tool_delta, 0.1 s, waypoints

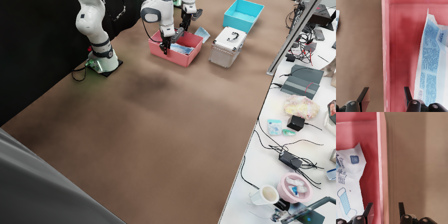R 1 782 1041, 4 100 7, -51 8 -86, 39. L 127 777 1242, -4 100 -6, -50 -7 -86, 52. Camera 867, 1 82 57, 100 -1 0

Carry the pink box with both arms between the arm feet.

R500500499 L499500503498501501501
